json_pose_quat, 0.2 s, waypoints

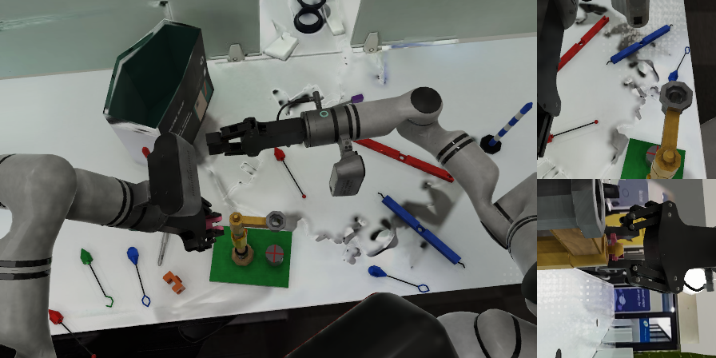R 434 -69 331, 42 91 0, 1 -1 100, 28. L 343 2 282, -18 -46 -87, -90 42 -4, 22. Camera 124 49 1017, 30 -20 -93, -57 -82 0
{"right": {"position": [0.434, -0.069, 0.331], "rotation": [0.146, 0.157, 0.689, 0.692], "gripper": 0.028}, "left": {"position": [0.343, 0.002, 0.282], "rotation": [0.209, 0.514, -0.818, 0.153], "gripper": 0.022}}

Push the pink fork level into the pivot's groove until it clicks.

{"right": {"position": [0.416, -0.053, 0.353], "rotation": [0.121, 0.132, 0.697, 0.694], "gripper": 0.029}, "left": {"position": [0.343, 0.012, 0.283], "rotation": [0.196, 0.495, -0.824, 0.196], "gripper": 0.000}}
